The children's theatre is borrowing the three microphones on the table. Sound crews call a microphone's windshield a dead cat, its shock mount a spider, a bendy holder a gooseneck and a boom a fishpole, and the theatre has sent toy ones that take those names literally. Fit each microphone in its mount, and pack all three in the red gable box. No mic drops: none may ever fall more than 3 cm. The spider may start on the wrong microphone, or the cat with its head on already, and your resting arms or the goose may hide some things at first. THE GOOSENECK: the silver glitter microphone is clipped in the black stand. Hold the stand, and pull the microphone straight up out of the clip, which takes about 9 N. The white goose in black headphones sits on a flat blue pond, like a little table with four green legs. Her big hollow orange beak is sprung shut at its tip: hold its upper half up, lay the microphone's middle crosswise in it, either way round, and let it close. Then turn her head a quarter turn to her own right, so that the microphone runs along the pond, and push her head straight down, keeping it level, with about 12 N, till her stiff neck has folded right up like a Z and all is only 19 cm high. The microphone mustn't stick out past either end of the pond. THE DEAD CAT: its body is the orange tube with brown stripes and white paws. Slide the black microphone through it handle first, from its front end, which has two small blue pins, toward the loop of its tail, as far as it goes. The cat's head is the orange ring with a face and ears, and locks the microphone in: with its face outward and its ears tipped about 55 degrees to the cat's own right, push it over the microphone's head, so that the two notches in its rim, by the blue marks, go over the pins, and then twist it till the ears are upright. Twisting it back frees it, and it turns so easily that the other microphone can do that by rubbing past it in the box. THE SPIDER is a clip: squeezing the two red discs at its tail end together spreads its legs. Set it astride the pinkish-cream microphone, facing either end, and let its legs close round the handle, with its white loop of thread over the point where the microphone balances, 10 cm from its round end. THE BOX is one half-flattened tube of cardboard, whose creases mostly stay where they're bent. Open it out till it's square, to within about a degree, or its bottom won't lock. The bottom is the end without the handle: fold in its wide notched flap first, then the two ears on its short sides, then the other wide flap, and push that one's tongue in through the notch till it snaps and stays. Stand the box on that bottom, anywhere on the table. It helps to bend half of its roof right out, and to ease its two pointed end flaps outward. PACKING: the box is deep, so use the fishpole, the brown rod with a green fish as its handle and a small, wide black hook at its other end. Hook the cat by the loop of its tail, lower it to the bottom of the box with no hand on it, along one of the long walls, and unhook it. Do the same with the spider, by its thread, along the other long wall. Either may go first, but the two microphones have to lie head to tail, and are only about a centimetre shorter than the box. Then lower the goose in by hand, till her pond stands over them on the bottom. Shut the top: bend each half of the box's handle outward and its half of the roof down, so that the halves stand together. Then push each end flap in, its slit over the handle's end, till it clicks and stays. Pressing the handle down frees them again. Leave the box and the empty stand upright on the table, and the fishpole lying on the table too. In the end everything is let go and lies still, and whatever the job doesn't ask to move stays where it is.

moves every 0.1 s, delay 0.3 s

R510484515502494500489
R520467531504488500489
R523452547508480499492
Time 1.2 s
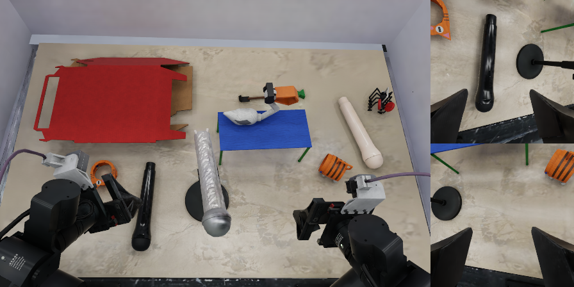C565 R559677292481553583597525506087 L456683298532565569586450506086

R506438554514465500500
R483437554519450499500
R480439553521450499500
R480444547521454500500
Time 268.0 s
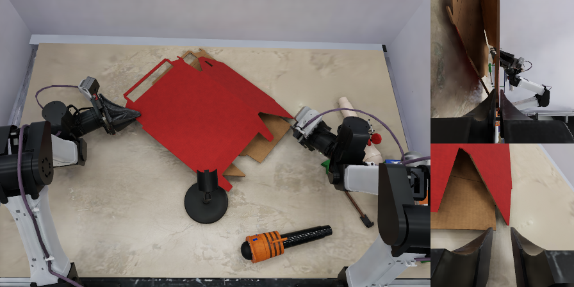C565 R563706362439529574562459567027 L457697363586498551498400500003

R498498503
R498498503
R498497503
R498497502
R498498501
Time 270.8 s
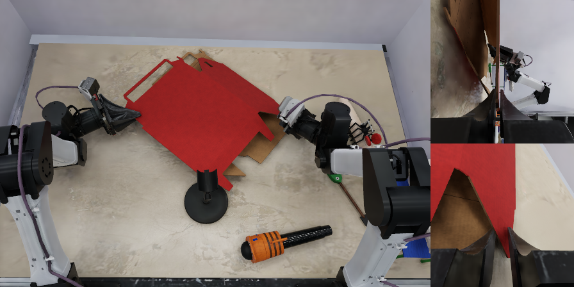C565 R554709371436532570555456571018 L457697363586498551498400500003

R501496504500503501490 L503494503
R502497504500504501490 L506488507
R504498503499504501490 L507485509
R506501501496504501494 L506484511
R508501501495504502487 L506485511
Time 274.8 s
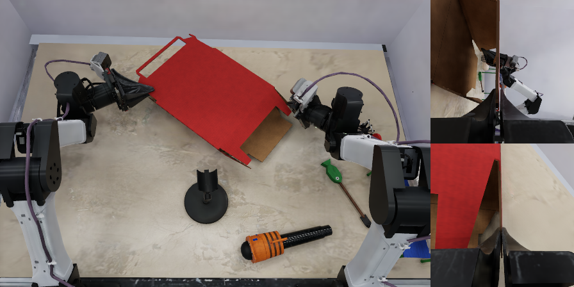C565 R558704376434531568561470573003 L467685375586500551498400504003

R500507497497501500499 L499501504
R500506497 L498500503
R500506497 L498500503
R500506497 L498500503
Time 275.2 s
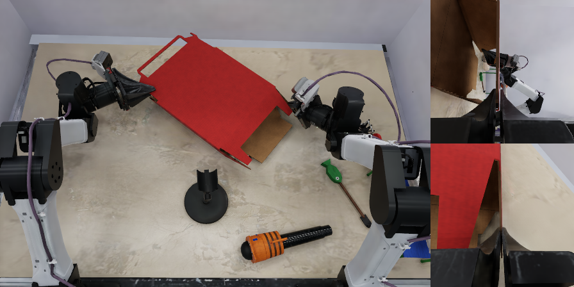C565 R558704376434531568562472573003 L467685376586499551498400502003

R500506497 L498500503
R500506497 L498500503
R500506497 L498500502
R500506497 L498500502
R501506498495501502499 L501499504
R502505499492501504499 L504499507
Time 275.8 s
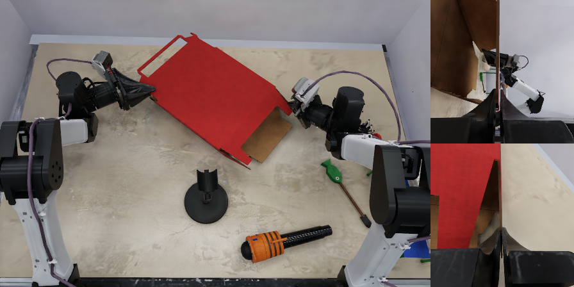C565 R558704376434531568562472573003 L468685376586499551498400501003

R503504500489501507499 L506498510
R503504500487501508499 L507497511
R503505500487501509499 L508496511
R503505500487501509499 L507496511
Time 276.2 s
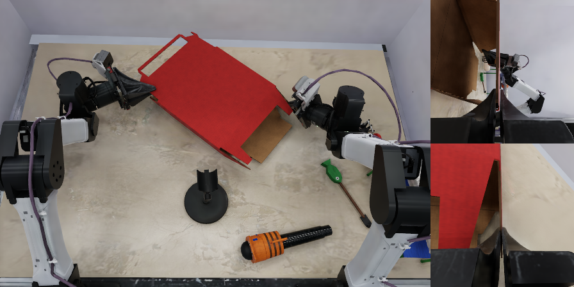C565 R558704376434532567563475574003 L468685377586498550498400500003

R503505500487500509499 L507497511
R502505499487500509499 L507497511
R501505498490500507499 L505498509
R501505497490501506499 L505498508
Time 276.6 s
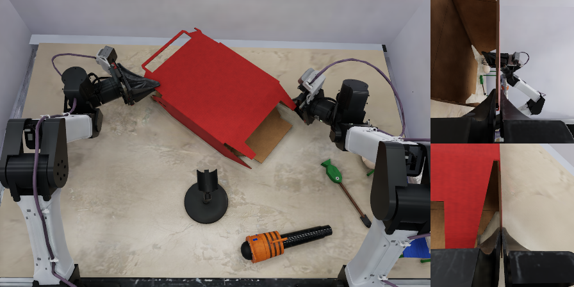C565 R559704377432533565565488575003 L471685380586498551498400500003

R501505498490501507499 L505499508
R501505498490501507499 L505499508
R502505499488502508499 L505498508
R502505500487502509499 L503498507499499500499
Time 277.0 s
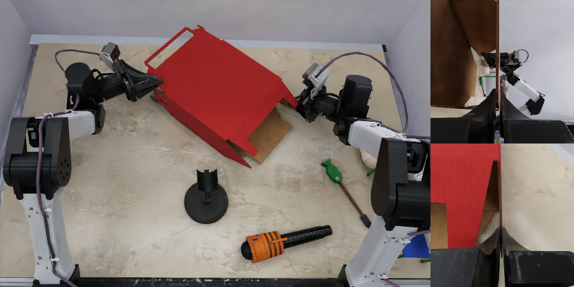C565 R560704378429534562565497576003 L472684382587498550498400499003

R502504499488502507499 L502498506
R502504499491503505499 L502499505
R502504498495504502499 L502499503
R500504499497504500499 L501499502
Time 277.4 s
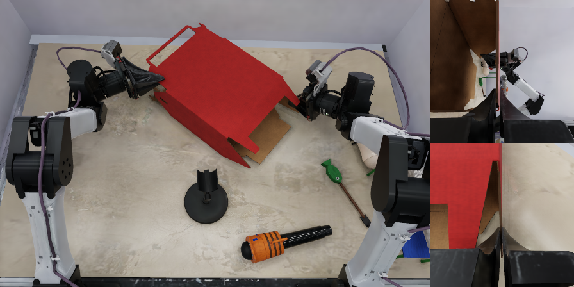C565 R560704378426534559564506577003 L473684384587498550498400499003

R500504499497503500499 L501499502
R501504499497503500499 L501499502
R502504499497504500499 L501499502
R502504499497504500499 L501499502
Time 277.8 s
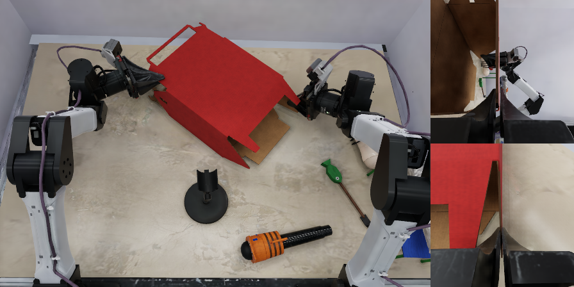C565 R560704378425534558563509577003 L473684384587498550498400500003

R501504499497504500499 L501499502
R502504499497504500499 L501499502
R502504499498504500499
R502504499498504500499
R501504499498503500499
R501504499498503500499
R502504499498503500499
R501504499498503500499
R501504499498503499499
R501504499498503499499
R501504499498503499499
R502504499498503499499
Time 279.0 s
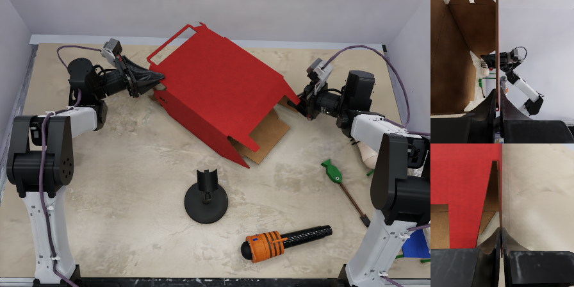C565 R560704378426534558564509577003 L473684384586498550498400500003

R502504499498503499499
R502504499498503499499
R502503499498503499499
R502503499498503499499
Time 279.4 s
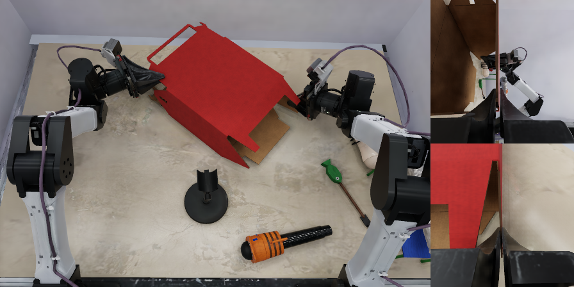C565 R560704378426534558564510577003 L473684385586498551498400500003

R502503499498503500499
R502503499498503500499
R502503499498503500499
R502503499498503499499
R502503499498503499499
R500504498500502499499 L498500496
R499504498502501498499 L496501494
R500504498502501498499 L496501494
R498504497503500497499 L496500495
R497503497504499496499 L497500496
R498503498503500497499 L497500496
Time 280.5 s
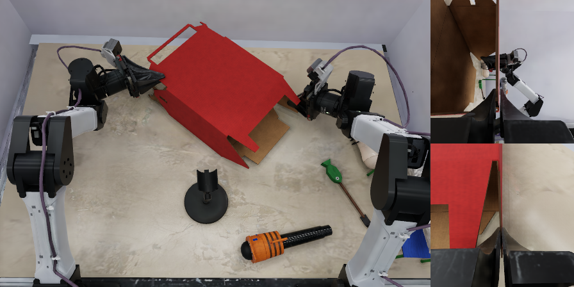C565 R560704378426533558564509576003 L473684385586498551498400500003

R499503499502500497499 L497500496
R500503499502500497499 L497500496
R500503499502500497499 L497500496
R499503499502500497499 L497500496
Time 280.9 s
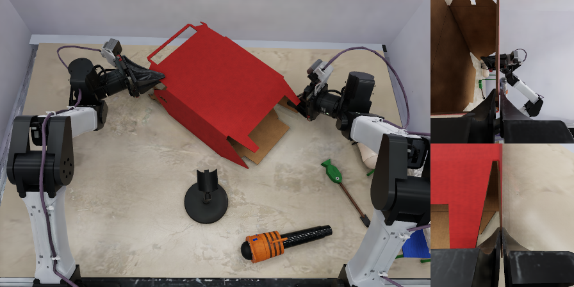C565 R560704378426533558564509576003 L473684385586498551498400500003

R499503499502500497499 L497500496
R499503499502500497499 L497500496
R499503499502500497499 L498500497
R499503499502500497499 L499499498
R500503499502500497499 L500499498
R499503499502500497499 L500499498
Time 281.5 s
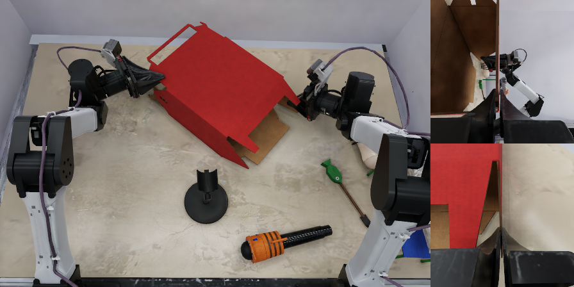C565 R560704378426533558564508576003 L473684385586498551498400499003

R499503499502500497499 L500500498
R500503499502500497499 L500499498
R500503499502500497499 L500500498
R499503499502500497499 L500500498
R500503499502500497499
R500503499502500497499
R500503499502500497499
R499503499502500497499
R499503499501500497499
R499503499501500497499
R499503499501500497499
R499503499501500497499
R500503499501500497499
R500503499501500497499
R500503499502500497499 L498499496
R500503500502500496499 L496499494501501500499
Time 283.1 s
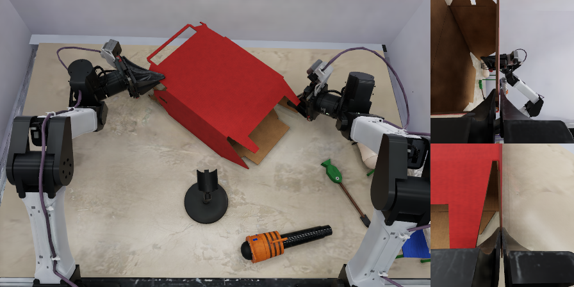C565 R560704378426532559564508577003 L473684384586498552498400500003

R500503500502500496499 L496499494
R501503500502501497499 L497500496
R501503500501501497499 L498501498501501500499
R501503500 L498501498
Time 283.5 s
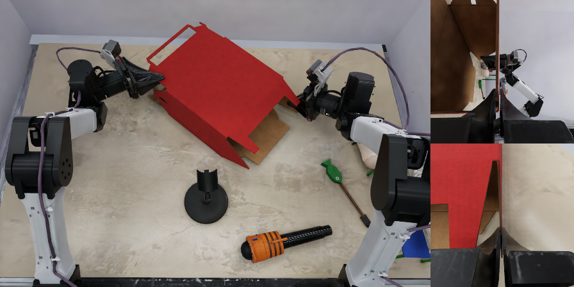C565 R559704378426532559564507577003 L473683384586499552498400500003

R501503500 L498501498
R501503500 L498501498
R501503500 L498501498
R501503500 L498501498
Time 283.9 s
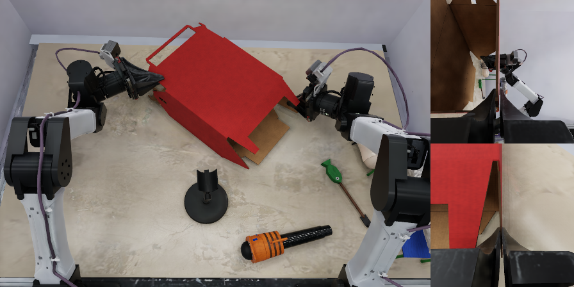C565 R559704378426532559564506577003 L473683383585499552498400500003

R501503500 L498501498
R501503500 L499501499
R501503500 L499500499
R502503500
R502503500
R502503500
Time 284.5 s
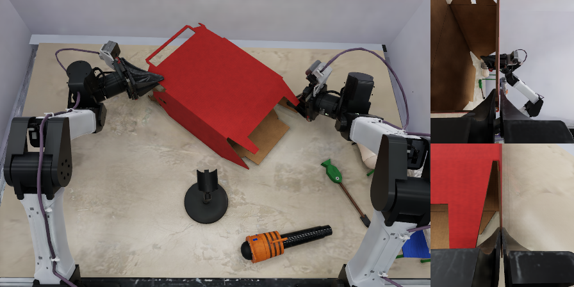C565 R559704378426533559564506577003 L473684383585498552498400500003

R502503500
R502501500 L499500498
R502500500 L499500497
L499500497
R502500500 L499500498
R502501500 L499499498
R502501500 L500499498
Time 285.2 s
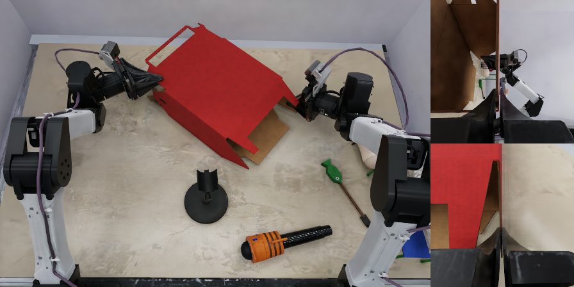C565 R559704378426533559564505577003 L472684383585498552498400500003

R502501500 L500499498
R502501500 L500499498
R502501500
R502501500
R502501500
R502501500
R502501500
R502501500
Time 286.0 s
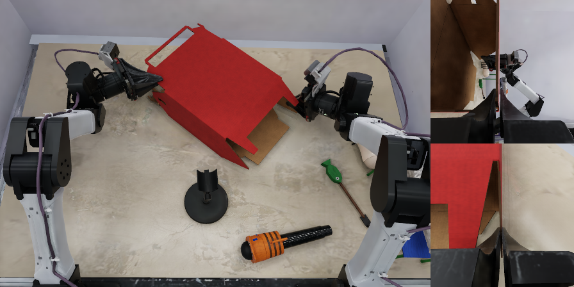C565 R559704378427533559564504577003 L472684383586498552498400500003

R502501500
R502501500
R502501500
R502501500
R502501500
hold
R500493500500500500514
R497486500500499501513
R497486501500499502511
R493477504505496504500 L500501505
R501476498508494504500 L499501507498496500499
R509479490509493504500 L499501507498496500499
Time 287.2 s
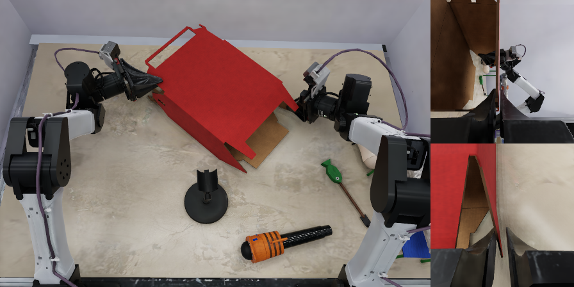C565 R561707377430540560567507574015 L472683381587498548498400498003

R516478483510493504500 L499501507498496500499
R521472481512492505500 L499501509498495500499
R519463483514491505500 L498501510498494500499
R513459482515490506500 L498501510498494500499
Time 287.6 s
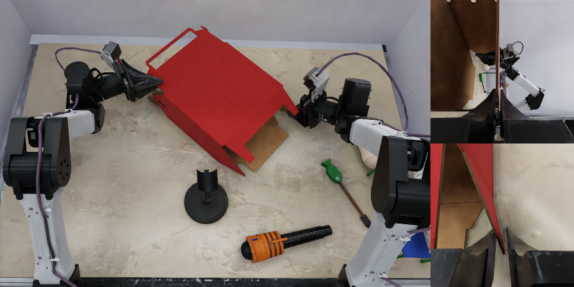C565 R563711372432544559569511571015 L472683380588498547498400498003

R493456478513493505500 L504496506500494503499
R476453475511496505500 L509490502502494506499
R465451478510498505500 L513486500503493508499
R463450482509500505500 L514484500504493509499
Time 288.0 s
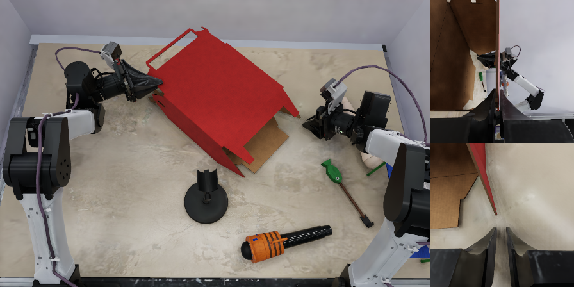C565 R573711364435546561572512568015 L472683380589498546498400498003

R463453484507501506500 L515486502505492510499
R465459479504503506500 L513491504504492510499
R473465489505501506500 L508500508501491508499
R472466487504502506500 L507499509502491509499
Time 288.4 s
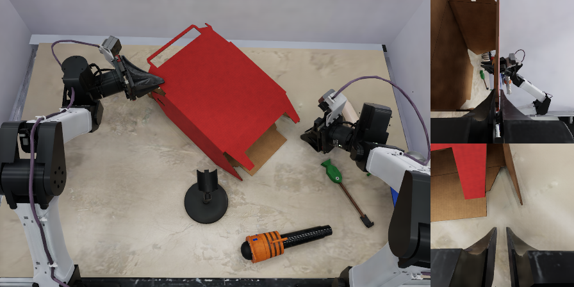C565 R567706352438548562575513565015 L475676376590500544504400492003

R470467484503503507500 L508498508502490510499
R466468476500504507500 L510494506504491511499
R462463473501504507500 L507495508503491509499
R463461476501505507500 L504500510502491506499
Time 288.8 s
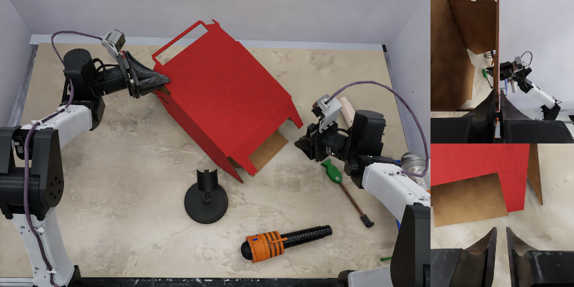C565 R562701344443551564579515559015 L478672373590503544510401486003

R465465476500506507500 L500508514499490504499
R464468474499506507500 L500512515497490503499
R464469474498507508500 L499512515497491503499
R464470474498507508500 L499511515498491503499
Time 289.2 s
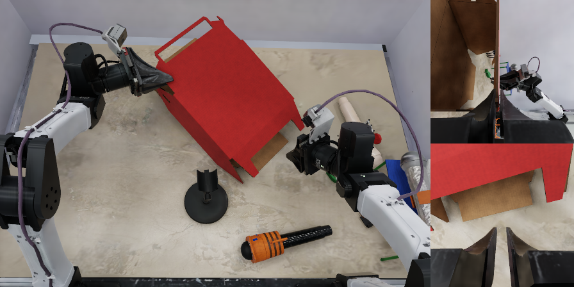C565 R554696333448554566584517552015 L481667371590505544515403480003

R461469489499506508500 L491520518495491499499
R458470504501505508500 L483528522492492495499
R457470522504503509500 L480533526490492492499
R457463534509501511500 L479538528489492491499
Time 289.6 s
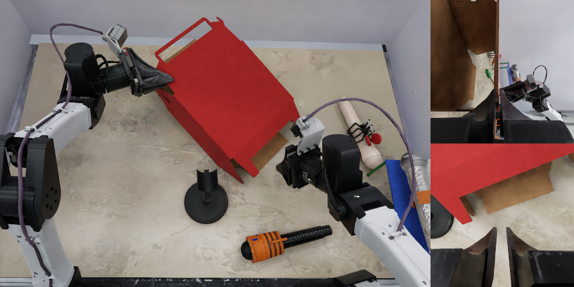C565 R546691323454558567588518544015 L481668371590506544516403481003

R463460536512500513500 L485536526490492493499
R464463534512497513500 L489529524492494493499
R463465532511495512500 L492523523494495493499
R462466529511493512500 L492522523494495493499
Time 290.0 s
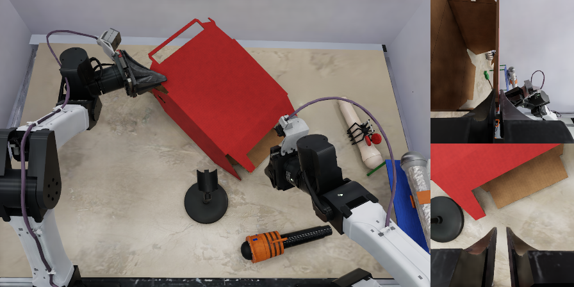C565 R539693323460564566591518537015 L476672375589503546510401487003

R465465525511493512500 L492522523494494494499
R469463521512493513500 L493520521494493495499
R471461520512494513500 L495518520495493496499
R471461520512494513500 L496519520495493496499
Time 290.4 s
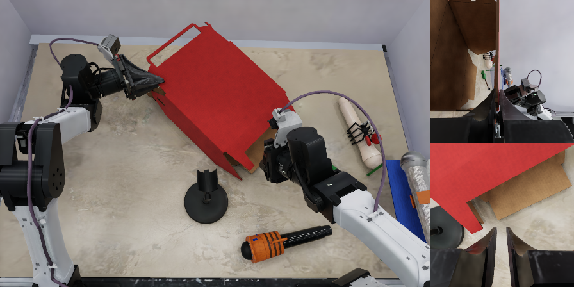C565 R536694327462565566592518535015 L474677377589500545504400492003

R471461520512494513500 L495521521495493497499
R471461519512493513500 L495522522494493497499
R471462519512493513500 L495520521495493497499
R471462519512493513500 L495518520496493498499
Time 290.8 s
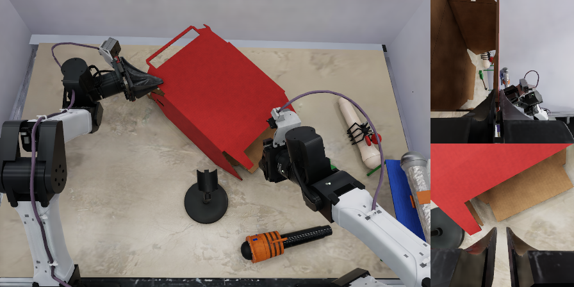C565 R536694327462565566592518535015 L473679377589498545501400495003

R471462519512493513500 L496516519497493498499
R471462518512493513500 L496514518497493499499
R471462518512493512500 L496514518497492499499
R473464517511493512500 L496515518497492499499
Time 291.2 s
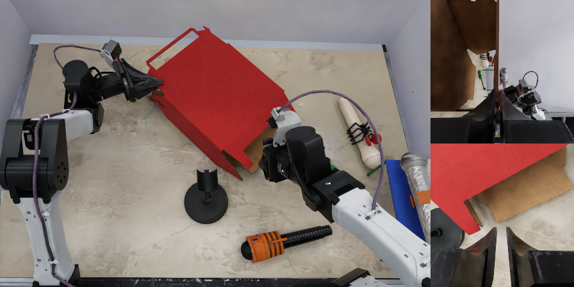C565 R536694327462565566592518535015 L473680378589498545499400497003

R476470514510493510500 L496515518497492499499
R478473513509494510500 L496515519497492499499
R478473512509494510500 L496515519497492499499
R478473512509494510500 L496515519497492499499
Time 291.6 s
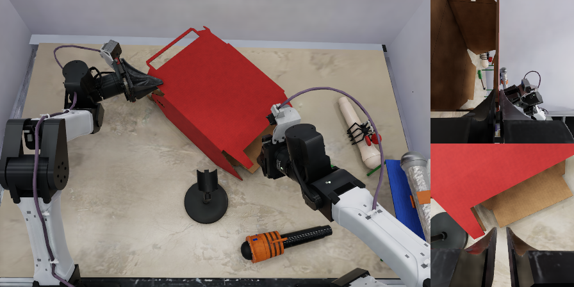C565 R535691329461562568592519535015 L473680378589497545499400497003

R478474512508494510500 L496515519497492499499
R478474512508494510500 L496515519496492499499
R478474512508494510500 L496515519496492499499
R478474512508494510500 L496516519496492499499
R478474512508494510500 L496515519496492499499
R479475511508494509500 L496515519496492499499
R483480508507495507500 L496515519496492499499
R489488504505496505500 L496516519496492499499
